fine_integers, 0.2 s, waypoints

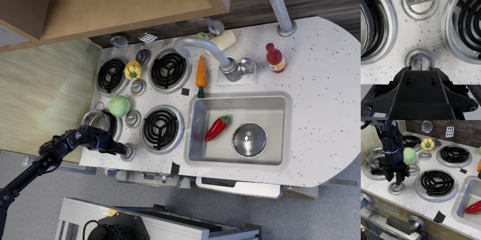R 230 69 113, -2 0 -100, 7 -100 0, 25. Camera 180 -492 765, 19 50 -85, 17 -86 -47
23012,6922,11318,31370,1048,-287,2507

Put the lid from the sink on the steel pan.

24044,2690,12534,31373,677,-83,2594
